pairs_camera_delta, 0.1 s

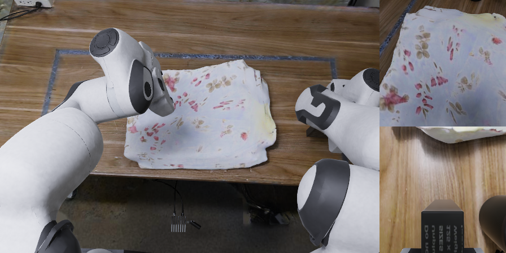R 415 -3 1035, -3 36 93, 7 -93 37, 22. L -71 -109 936, 35 21 91, 34 88 -33, 78. Camera 1115, 1 -35 -93

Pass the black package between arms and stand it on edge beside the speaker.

R: position x=+6 y=+11 z=+45 rotation rx=+0.6 ry=+0.9 rz=-1.9 grip=-4 | L: position x=+1 y=-2 z=+2 rotation rx=-0.1 ry=+0.1 rz=+0.0 grip=+1
